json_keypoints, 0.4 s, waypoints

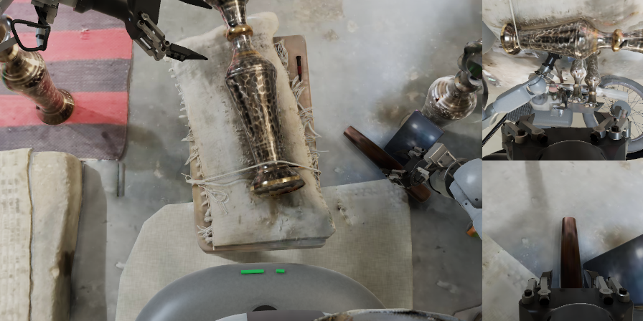R 470 -289 58, 39 32 -86, 74 -67 9, 50. L 522 114 549, -8 -88 -47, 99 -1 -14, 93. Camera 114 48 1273, 28 1 -96, 3 -100 0
{"right": {"points": [423.6, -327.4, 161.4, 444.5, -265.5, 54.9, 496.3, -312.0, 60.9]}, "left": {"points": [531.2, 219.3, 604.7, 577.6, 112.8, 540.9, 466.2, 114.4, 556.3]}}

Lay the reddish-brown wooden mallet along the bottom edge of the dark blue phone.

{"right": {"points": [396.3, -358.9, 229.4, 413.4, -293.6, 122.3, 473.6, -346.9, 129.8]}, "left": {"points": [531.1, 219.4, 604.2, 578.0, 112.8, 540.5, 465.6, 114.4, 556.2]}}
